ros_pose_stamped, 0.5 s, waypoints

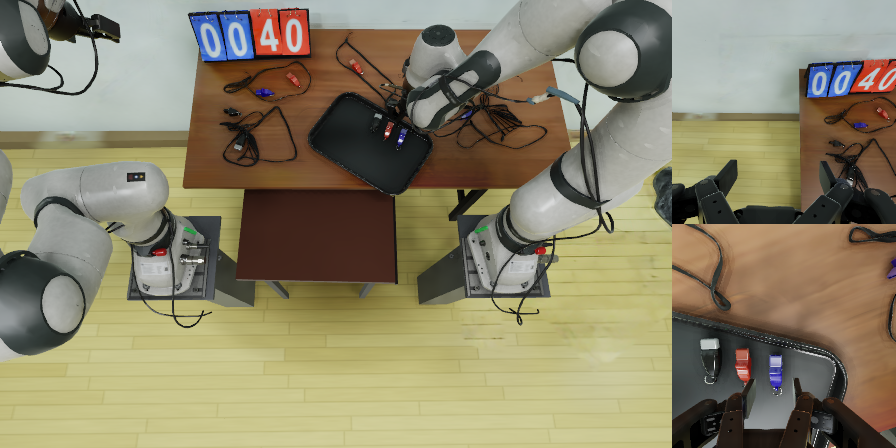R 339 -210 73, 0 0 -100, -35 -94 0, 44. L 347 515 399, 47 1 -88, 1 -100 -1, 89. Camera -275 14 1048, 30 -1 -95, -1 -100 1
right_pose: {position: {x: 0.3388, y: -0.2096, z: 0.0725}, orientation: {x: -0.984, y: 0.176, z: -0.002, w: 0.001}}
right_gripper: {position: 0.0445}
left_pose: {position: {x: 0.3473, y: 0.5150, z: 0.3994}, orientation: {x: -0.970, y: -0.002, z: -0.245, w: 0.007}}
left_gripper: {position: 0.0892}

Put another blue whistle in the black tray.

right_pose: {position: {x: 0.4108, y: -0.3693, z: 0.0720}, orientation: {x: -0.915, y: 0.403, z: -0.002, w: 0.000}}
right_gripper: {position: 0.0441}
